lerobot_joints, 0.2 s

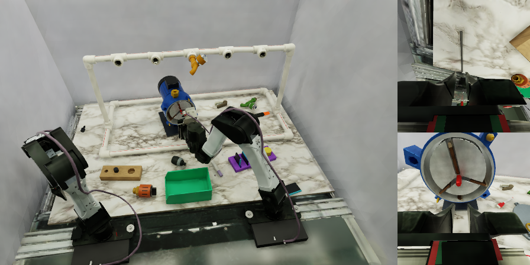R joints 42 125 53 73 32 -1, 440 -18 100, 98 19 0, 19 -98 2, 29. L joints 39 85 51 -56 1 15, 149 441 64, 1 0 -100, 41 -91 0, 25. Camera -425 22 886, 71 -9 -70, -12 -99 0
{"right_j1.pos": 42.3, "right_j2.pos": 125.4, "right_j3.pos": 52.7, "right_j4.pos": 72.8, "right_j5.pos": 31.7, "right_j6.pos": -1.4, "right_grip.pos": 33, "left_j1.pos": 38.8, "left_j2.pos": 85.0, "left_j3.pos": 51.3, "left_j4.pos": -56.3, "left_j5.pos": 0.7, "left_j6.pos": 15.2, "left_grip.pos": 29}

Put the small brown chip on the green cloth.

{"right_j1.pos": 41.9, "right_j2.pos": 126.4, "right_j3.pos": 54.3, "right_j4.pos": 73.5, "right_j5.pos": 30.3, "right_j6.pos": -1.8, "right_grip.pos": 32, "left_j1.pos": 38.9, "left_j2.pos": 85.1, "left_j3.pos": 49.8, "left_j4.pos": -55.0, "left_j5.pos": 0.6, "left_j6.pos": 15.5, "left_grip.pos": 27}
